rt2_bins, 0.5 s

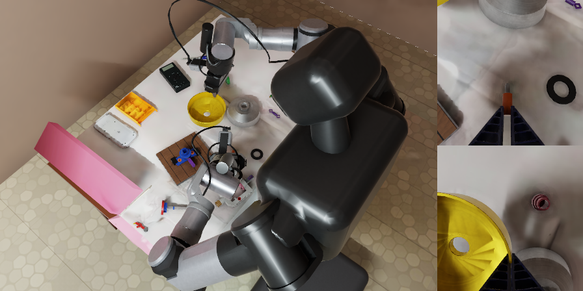R 487 -221 110, 16 9 -98, 22 -97 -6, 3. L 302 -87 46, 29 -68 -67, -86 -50 14, 10. Camera -42 415 1153, 32 -39 -86, -78 -62 -1

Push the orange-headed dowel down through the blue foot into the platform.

0 128 128 128 128 128 128 255 148 136 138 124 177 176 255
